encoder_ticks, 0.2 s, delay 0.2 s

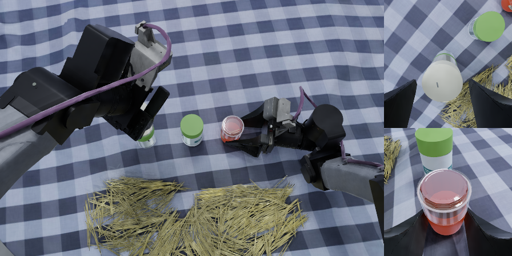R joints 20 134 66 63 -65 -4, 417 -57 28, 9 99 -4, 100 -9 -1, 44. L joints -29 110 107 -54 4 6, 399 140 161, 44 -31 -84, -59 -81 0, 68. Camera 155 12 757, 34 3 -94, 7 -100 -1
2273,3574,2804,2760,1312,2003,44,1716,3302,3265,1429,2089,2114,68

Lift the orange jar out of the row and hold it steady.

2273,3574,2804,2760,1312,2003,38,1715,3299,3264,1440,2090,2112,68
